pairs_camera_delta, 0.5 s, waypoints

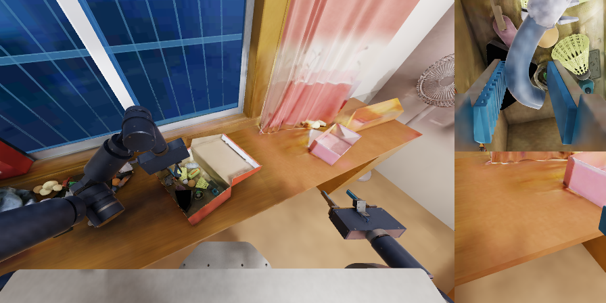R 419 162 551, -1 -47 88, 100 -3 0, 91. L -221 90 628, 5 59 80, 86 -43 26, 26. Base. Camera 716, 1 -64 -77

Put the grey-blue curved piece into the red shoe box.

R: position x=+0 y=+0 z=+0 | L: position x=+10 y=+44 z=-24 rotation rx=-2.9 ry=+8.0 rz=+15.4 grip=-26 | base forward=+0 left=+0 turn_left=+0.0
